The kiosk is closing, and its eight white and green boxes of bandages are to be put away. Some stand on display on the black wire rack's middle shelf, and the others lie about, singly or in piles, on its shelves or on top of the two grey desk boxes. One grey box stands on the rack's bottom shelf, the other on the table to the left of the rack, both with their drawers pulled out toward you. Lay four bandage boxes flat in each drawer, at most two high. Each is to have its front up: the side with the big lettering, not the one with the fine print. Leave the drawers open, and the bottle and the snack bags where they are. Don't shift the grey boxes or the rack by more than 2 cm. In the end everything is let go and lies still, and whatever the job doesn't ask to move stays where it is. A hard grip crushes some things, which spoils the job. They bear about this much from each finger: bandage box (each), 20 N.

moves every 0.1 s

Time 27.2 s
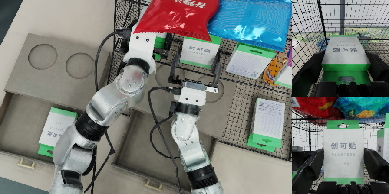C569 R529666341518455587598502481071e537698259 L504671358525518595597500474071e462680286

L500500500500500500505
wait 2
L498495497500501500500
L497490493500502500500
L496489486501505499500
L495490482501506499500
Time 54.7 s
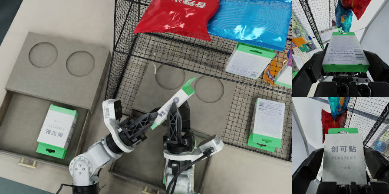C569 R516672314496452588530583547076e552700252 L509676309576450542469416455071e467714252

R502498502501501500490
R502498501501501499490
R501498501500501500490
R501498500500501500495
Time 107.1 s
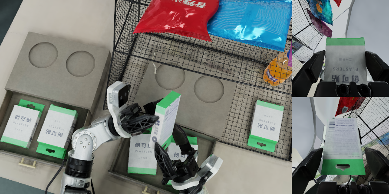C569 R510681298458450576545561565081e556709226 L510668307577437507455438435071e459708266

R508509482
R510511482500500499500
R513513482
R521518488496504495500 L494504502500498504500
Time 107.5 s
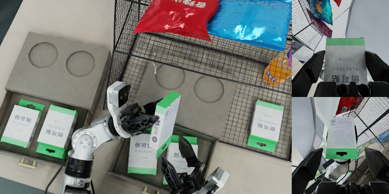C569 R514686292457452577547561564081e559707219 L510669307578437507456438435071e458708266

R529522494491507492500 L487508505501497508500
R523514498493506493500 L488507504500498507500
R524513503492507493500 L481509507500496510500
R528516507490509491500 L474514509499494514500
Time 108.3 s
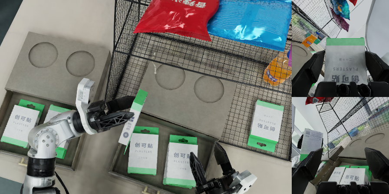C569 R533699295465485593573557537081e570696213 L494679312594470518490427432071e441700264

R535519513486511487500 L466516511498491520500
R535518514486511487500 L465515511498491520500
R535518514486511487500 L465514511498491519500
R536518513487511487500 L465514511498490519500
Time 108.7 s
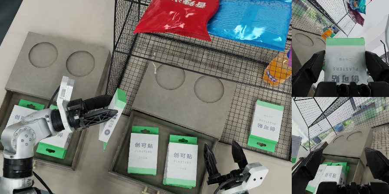C569 R544706299475505597585549519081e573691215 L483685315596495527515426434071e433693263

R536518512487511486500 L464514510497490520500
R536517512487511487500 L464514510497490520500
R534515511488511487500 L463513510497490520500
R534514510489511488500 L463513510498490520500
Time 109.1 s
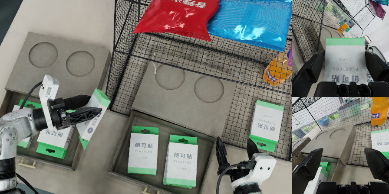C569 R554712303488522597593537503081e576687218 L471691318591521536540431440071e428686261

R533512508490510488500 L463513510498490520500
R532512507490509489500 L463513510498490520500
R530511507490509490500 L462514509497490520500
R530511507490509490500 L461514509497489521500
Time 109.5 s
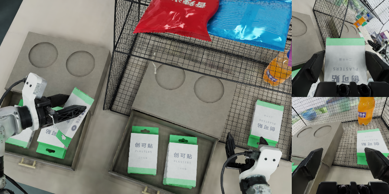C569 R561715306498532595596526493081e577686221 L461695320581541543559440446071e426680260

R529510506491509490500 L460514508497489521500
R529509504491509490500 L459514508497489521500
R528507504492509491500 L458514508497489521500
R527506504492508492500 L457514508498489522500
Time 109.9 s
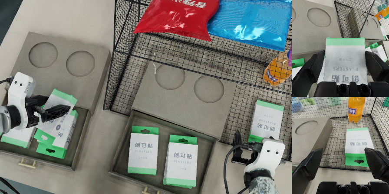C569 R569719308511543590598513482081e577685225 L447701322561563548579456457071e424674259

R527506504493508492500 L456513508498490522500
R526506504493508492500 L455512507499490522500
R525505504494508493500 L454513507499490522500
R524503503494507493500 L454515506499490523500
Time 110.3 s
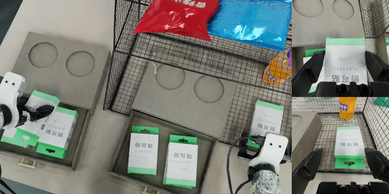C569 R575722309520549585597503476081e577684228 L434707323539577550591476465071e425671260

R518501502496505496500 L454517506498489523500
R513498501499504498500 L456516505499490522500
R509496501501503499500 L464512504499492516500
R509495501501503499500 L475515502500495510500
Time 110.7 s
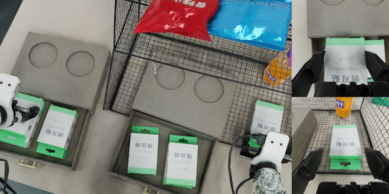C569 R576723309523551583597500474081e577684229 L424714324519585549596495472071e425672261

R509495501 L482515503500496507500
R508495501 L485514502501496505500
R507495502 L488511503502496504500
R505495501 L491508504504497502500
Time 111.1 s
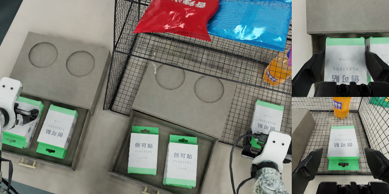C569 R578723309524550583596499472081e577684229 L422720325515586549596499474071e426675261

R503497501 L492505505505498501500
R501498501 L492502505505498501500
L492502504506498500500
L492502504508497499500
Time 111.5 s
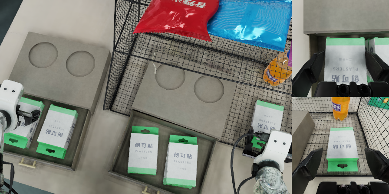C569 R578722309525550583596499472081e577684229 L421723325515584553596500474071e425678260

L493502504509498499500
L495498505509498499500
L495498503505498500500
L494497502502498500500
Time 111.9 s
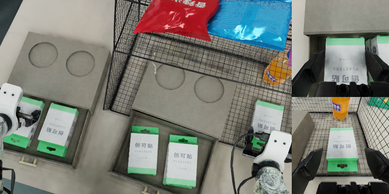C569 R578722309525550583596499472081e577684229 L421724327516579559596501474071e425680258

L494498500
L493498500
L493498500
L494498500
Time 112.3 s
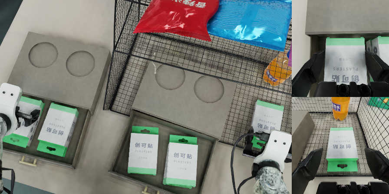C569 R578722309525550583596499472081e577684229 L421724327515579560597500475071e425680258

L496498500
L497499500
L498499500
L498499500
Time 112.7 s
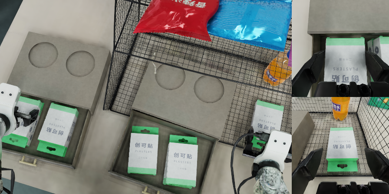C569 R578722309525550583596499472081e577684229 L420724327515579560597501476071e425680258

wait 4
R501507504499500501500
R502511508497500501500
R502514509496499501500
R503513506496499500500
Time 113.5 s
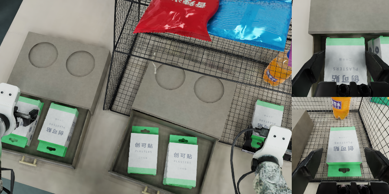C569 R579725312524552582596501471081e576685232 L420724327514579560597501476071e425680258

R503511504
R503509504
R502508504
R502508504
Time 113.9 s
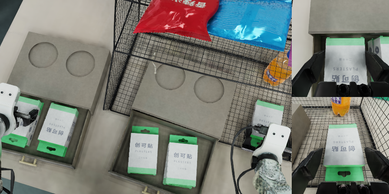C569 R579728314524554581596501471081e575687234 L420724327514579560597501476071e425680258

R502507505
R502506504
R501503503
hold
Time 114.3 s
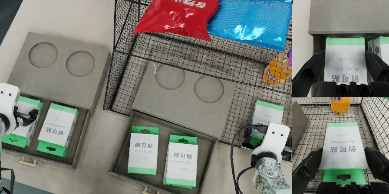C569 R580730315524554581596500471081e574688235 L420724327514579560597501476071e425680258

R500499501500499499495
R499499501500499499495
R499500500500499499490
R500500500500500499490
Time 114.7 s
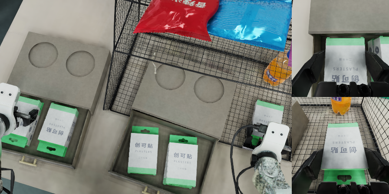C569 R580730315524554581596500472073e574688236 L420724327514579560597501476071e425680258

R500500500500500499490
R500500500500500500490
R500500500500500500495
R499500500500500500495
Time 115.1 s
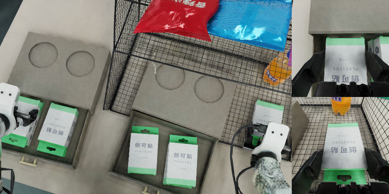C569 R580730315524554581596499472072e574688236 L420724327514579560597501476071e425680258

R500500500500500500495
R500500500500500500505
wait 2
R494489499501500500500 L500500500500500500514
R488478498502500500500 L500500500500500500511
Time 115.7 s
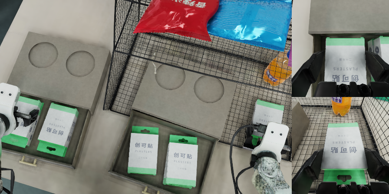C569 R579728315524553581596499472072e574687235 L420724327514579560597501476077e425680258

R477472497503499502500 L500500500500500500508
R470473496504498503500
R472479496503498503500
R478484497503499502500 L499495496
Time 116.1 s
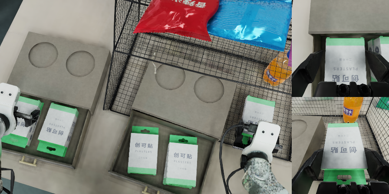C569 R570719314522550584597502474072e575685234 L419724326514579560597501476081e424680257

R483488497502499501500 L498490493
R483489497502499501500 L506479487503500498500
R480490497502499501500 L514471484507500496500
R480491497502499501500 L523465482512501495500
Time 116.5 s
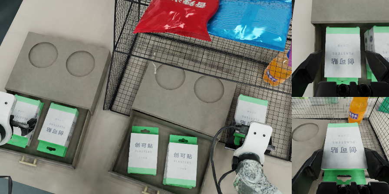C569 R564715313521547586597502475072e575685234 L420720319514579560597501476081e422677250

R478492497503498502500 L528459486517501494500
R478492497503497502500 L528460484517500494500
R484495498 L518469491513500496500
R481497497501498500500 L516473488512500497500
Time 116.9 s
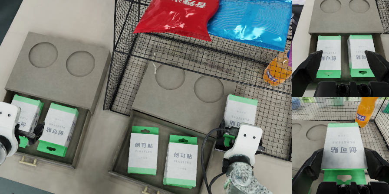C569 R557713312518546587597505478072e575687235 L428709315518567572597500476081e421681239

R475497497502498500500 L516475482512499497500
R474496497503497500500 L517478479511499497500
R470496496503497500500 L511484488507500499500
R465497496503496500500 L504493495
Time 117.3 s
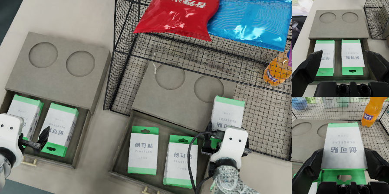C569 R547712311515543589598506481072e572690237 L433702310520558579597501476081e422684233

R458497495504495500500 L499500498
R473498496503497499500 L499502498
R472499495503497499500 L499502498
R467501494502497499500 L499502498
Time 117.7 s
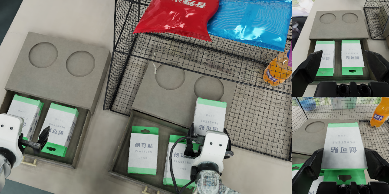C569 R536711309511540591599506485072e568694240 L433702310519557579597501476081e422684233

R457501493503495500500 L499502499
R472501494502497499500
R472502493502497499500
R466502493501497499500
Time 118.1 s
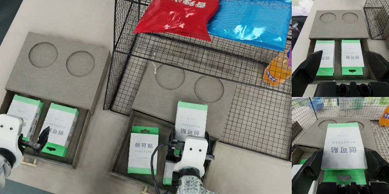C569 R527712308509538592599506487072e563698243 L433702310519558579597500476081e422685233

R457502492501497499500
R473503494
R474505492
R468506490499500497500
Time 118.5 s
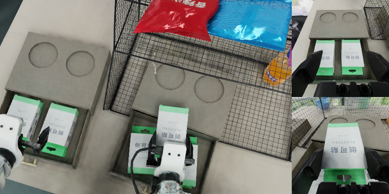C569 R514712305507537592599506490072e553703247 L433702309519558579597500476081e422685233

R460506489
R467508488497502496500e461515498
R473509487496504495500e461514493
R479509488495504495500
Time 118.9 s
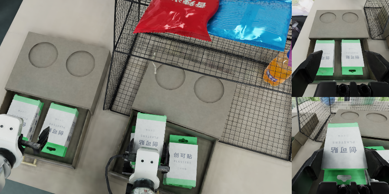C569 R502715301511540591599503487072e540707247 L433702309519558579597500476081e422685233

R489505493498503496500
R493510494498501498500
R495513494497499500500e490509484
R494513495497498501500e489510481
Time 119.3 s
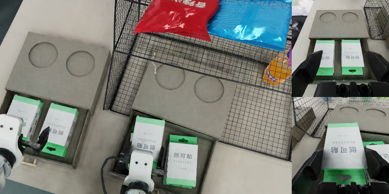C569 R501718300515543589599500484072e536709245 L433702309519558579597500476081e422685233

R494509497
R494506498498498500500
R493507495495498501500
R492509494493498502500e491503493
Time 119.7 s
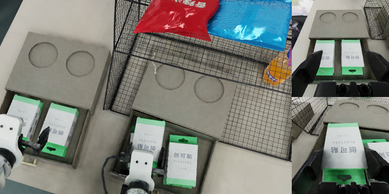C569 R501721300515546588599498484072e535710242 L433702309519558579597500476081e422685233

R492509493493498503500e492503493
R493506495496498502500
R493502496
R492501496499497501500
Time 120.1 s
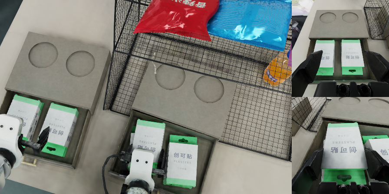C569 R501723299515549586599499483072e534711241 L433702309519558579597500476081e422685233

R492501495499498501500
R492501495499498502500
R492500496499498502500
R493500497
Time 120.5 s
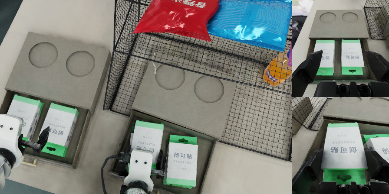C569 R501723299515550585599499484072e533711240 L433702309519558579597500476081e422685233

R495500498
R497500498
hold
hold
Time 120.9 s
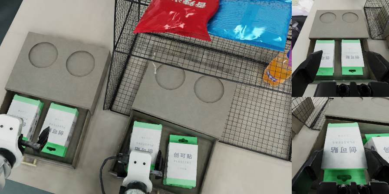C569 R499723298513550585599500485072e533711240 L433702309519558579597500476081e422685233

hold
hold
R500500500500500500514
R500500500500500500511
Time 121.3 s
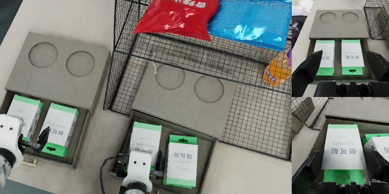C569 R499723298513550585599500485078e533711240 L433702309519558579597500476081e422685233

R500500500500500500507
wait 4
R500499500
R500491498506500499500
R500484496511500498500
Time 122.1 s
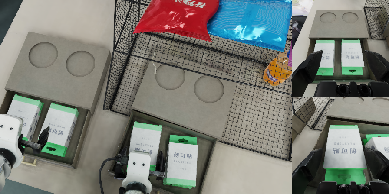C569 R499721298512548587599500486081e534711240 L433702309519558579597500476081e422685233

R506481498514498498500
R511483500513497499500
R520485503510495500500e524501490
R526485505509494501500e529500488
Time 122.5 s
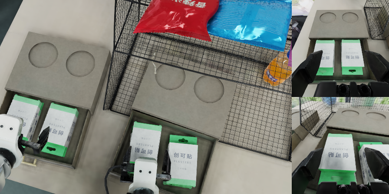C569 R503717298508536593600501491081e540711238 L433702309519558579597500476081e422685233

R535485504507495500500
R538484503506497501500
R535486501504498502500
R536487499503500502500
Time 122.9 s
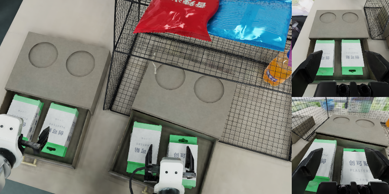C569 R516713298504531595600501496081e553709233 L433702309519558579597500476081e422685233

R538487497503501502500
R540486496503501502500
R527489499503501502500
R527488498503502502500
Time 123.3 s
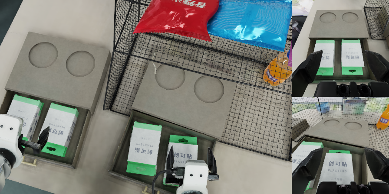C569 R527710297504530595600502496081e563704227 L433702309519558579597500476081e422685233

R533489497503503501500
R543488494503504499500
R542485495505503500500
R543483494505503500500e524464474
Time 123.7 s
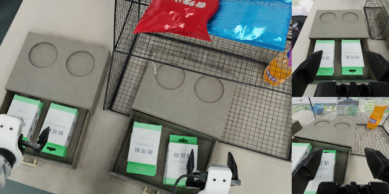C569 R539709294506530595600502493081e569698219 L433702309519558579597500476081e422685233

R543482495506503500500e521461476
R542482494506503500500
R543483494506504499500
R542483496506504498500
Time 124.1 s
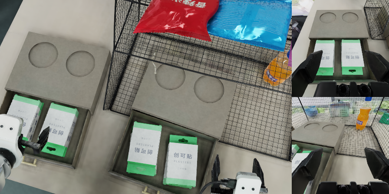C569 R553707290509529595599503490081e575684210 L433702309519558579597500476081e422685233

R530483500507503498500
R526484501506502497500
R524486499505502497500
R525488498504502496500
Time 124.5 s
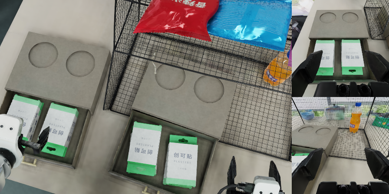C569 R562704288511525596599503488081e576677206 L433702309519558579597500476081e422685233

R521488500504502497500
R519488501504501497500
R516490501503501497500
R515491501503501497500
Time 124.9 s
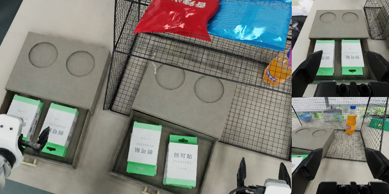C569 R566702288512523597599503487081e576674204 L433702309519558579597500476081e422685233

R514491501503501496500
R514492501502501496500
R513492501502501496500
R510492502502501497500
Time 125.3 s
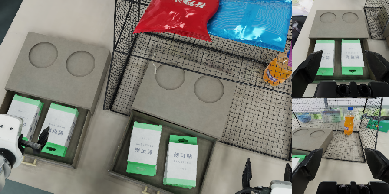C569 R569702287513522597599502487081e576672203 L433702309519558579597500476081e422685233

R508493502502501497500
R506494503502500497500
R506495502501500497500
R506495502501501497500e502493504
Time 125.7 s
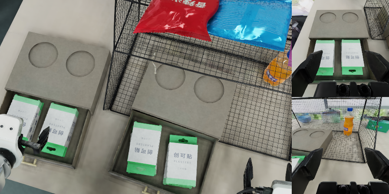C569 R570701287512521597599501487081e576672203 L433702309519558579597500476081e422685233

R505494502501501497500
R504496502
R503499501
R502499501
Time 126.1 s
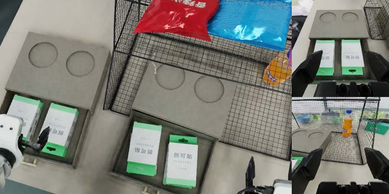C569 R571700288514520597599500486081e576670204 L433702309519558579597500476081e422685233

hold
hold
hold
hold
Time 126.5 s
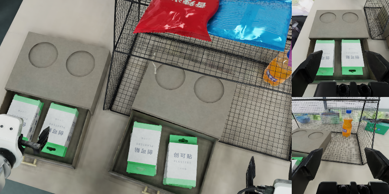C569 R571700288514520597599500486081e576670204 L433702309519558579597500476081e422685233

hold
hold
hold
hold
